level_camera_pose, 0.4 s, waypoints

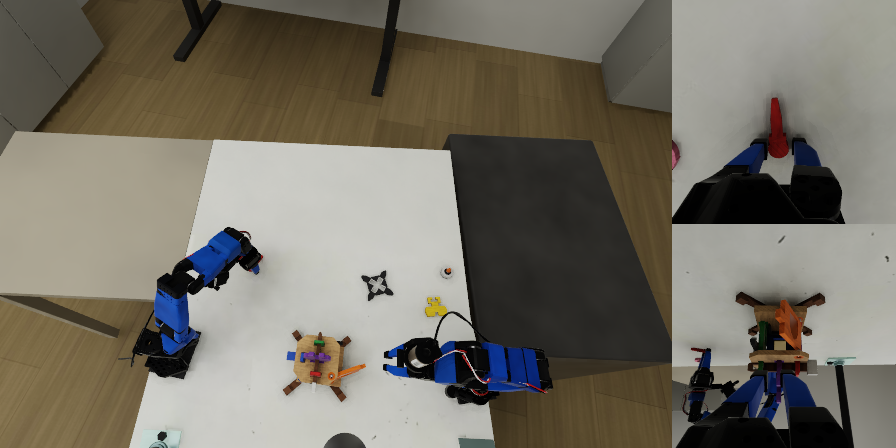R 115 681 75, -74 67 6, -8 0 -100, 15. L -186 809 313, -1 100 0, 75 0 -66, 23. Camera 824, 2 88 47, 100 -2 0
R529670269426567506492500400015 L454702328499600500575500434023

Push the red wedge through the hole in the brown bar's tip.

R529670269426567506492500400014 L454697329501600503594500467024
